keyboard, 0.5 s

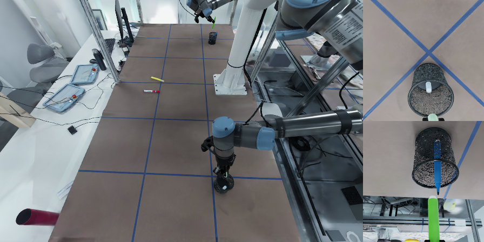R 325 696 1751, 83 56 3, -4 0 100, 14. L 203 731 220, 20 95 -23, 74 0 67, 14. Camera 923, 0 82 58, 100 0 0

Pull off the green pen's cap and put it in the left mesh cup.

R> d8 f20 j6 x14 L> d4 f19 s2 i1 j2 x14
